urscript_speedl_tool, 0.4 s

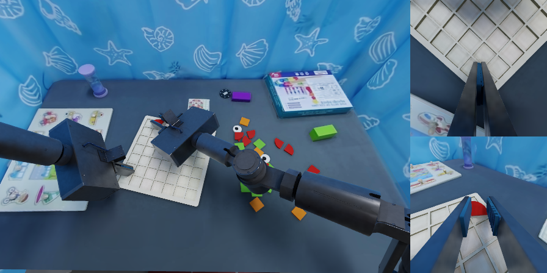R -123 439 300, -68 43 60, 66 0 75, 22. L -187 449 156, 29 94 17, 49 1 -87, 0. Camera 468, 1 87 50, 100 -1 0

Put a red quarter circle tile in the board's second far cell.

speedl(in_tool([-0.004, 0.001, 0.003, 0.00, 0.00, 0.00]), a=5) # right
rq_move(255) # right
speedl(in_tool([0.000, 0.000, 0.000, 0.00, 0.00, 0.00]), a=5) # left
rq_move(255) # left
